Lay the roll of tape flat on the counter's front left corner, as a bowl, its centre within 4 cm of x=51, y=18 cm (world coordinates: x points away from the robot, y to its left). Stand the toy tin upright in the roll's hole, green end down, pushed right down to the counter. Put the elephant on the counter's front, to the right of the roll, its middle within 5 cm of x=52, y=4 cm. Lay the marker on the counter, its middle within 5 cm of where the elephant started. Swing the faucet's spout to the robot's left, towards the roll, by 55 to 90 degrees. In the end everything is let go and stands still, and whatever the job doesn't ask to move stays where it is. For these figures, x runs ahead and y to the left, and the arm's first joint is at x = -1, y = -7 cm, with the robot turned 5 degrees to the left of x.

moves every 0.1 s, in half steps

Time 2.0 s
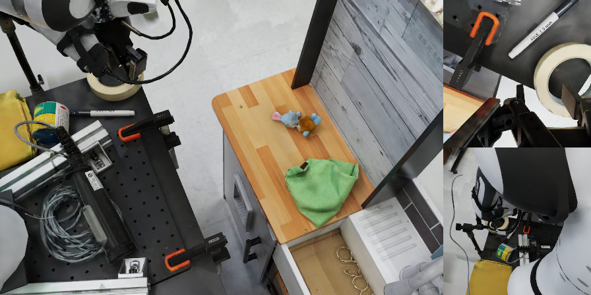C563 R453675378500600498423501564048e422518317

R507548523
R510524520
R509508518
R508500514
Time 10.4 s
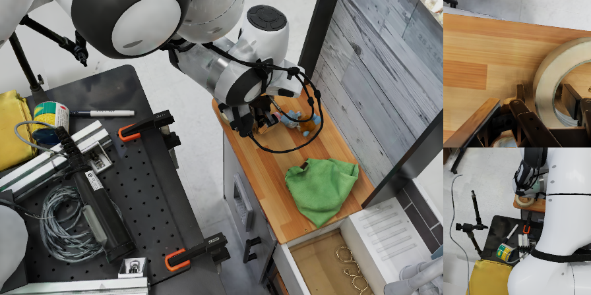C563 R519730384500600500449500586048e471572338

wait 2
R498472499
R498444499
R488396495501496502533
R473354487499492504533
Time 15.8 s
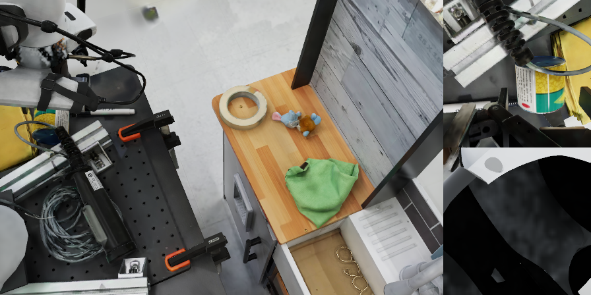C563 R422677356478597494403478494080e404515310

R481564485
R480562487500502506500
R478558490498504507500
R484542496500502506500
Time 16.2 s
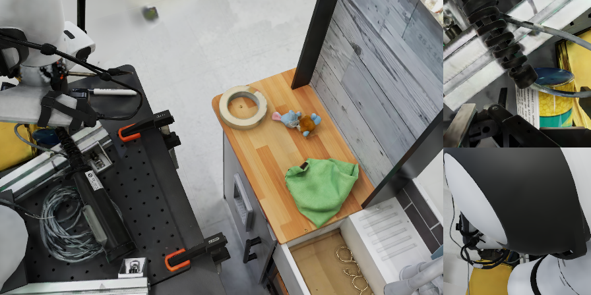C563 R420685354478597494403478494080e414517318

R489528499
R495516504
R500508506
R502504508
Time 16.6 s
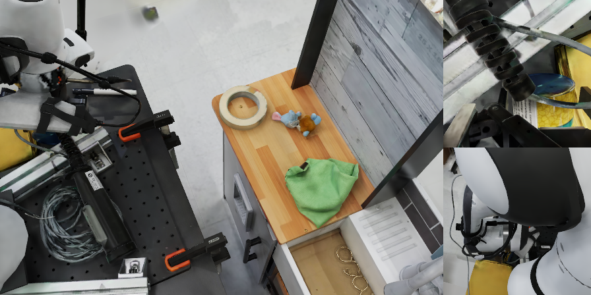C563 R418687353478597493403477495080e419519321

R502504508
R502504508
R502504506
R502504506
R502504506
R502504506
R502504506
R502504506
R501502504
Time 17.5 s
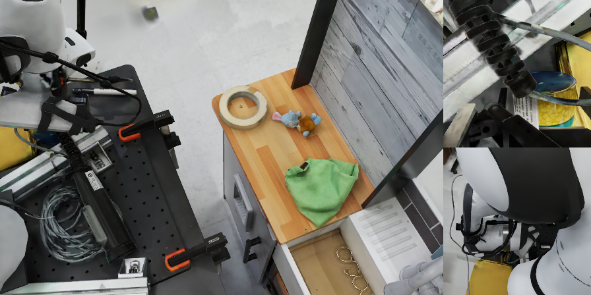C563 R418687354477597494403477495080e419519321

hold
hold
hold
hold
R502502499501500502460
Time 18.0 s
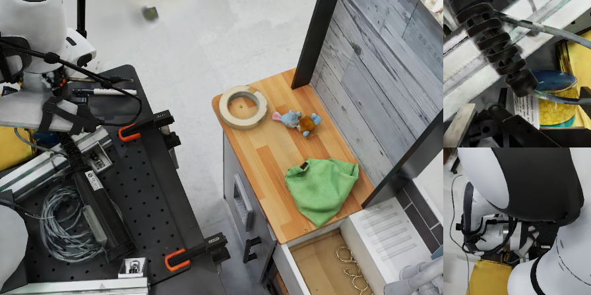C563 R419687354477597494403476495079e420519321

R500502500499500502460
R500500500498500501460
R498500501498500501460
R496500499498500501460
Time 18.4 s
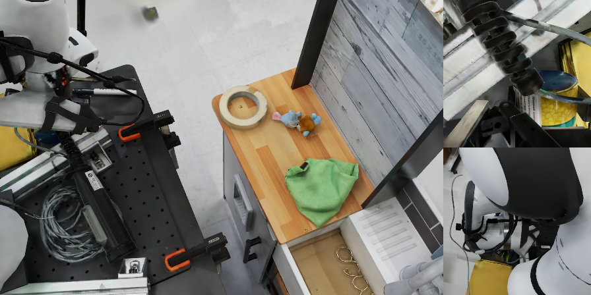C563 R419687354477597494403476494064e420519321

R493500498498502501460
R493500498498502501460
R493500498
R493500498
R493500498
R493500498
R496486514
R496472528
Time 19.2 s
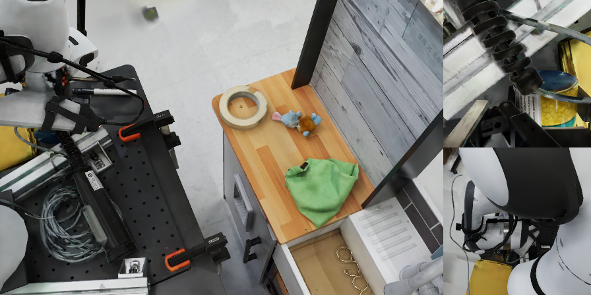C563 R419687355476597494403476495064e420519321

R520448540
R546426545
R565422537500504500490
R572426527500510500490
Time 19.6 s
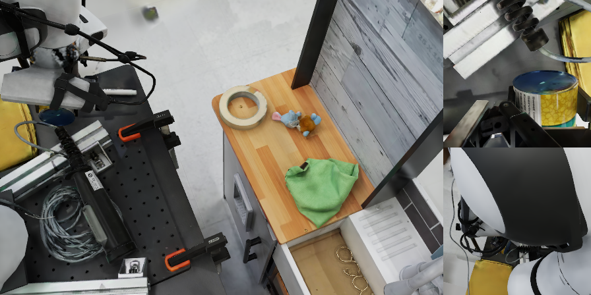C563 R424680362474596494404474496064e415517316

R567442516498524507490
R557456508496538514490
R552468508496550522490
R551474510497556526490
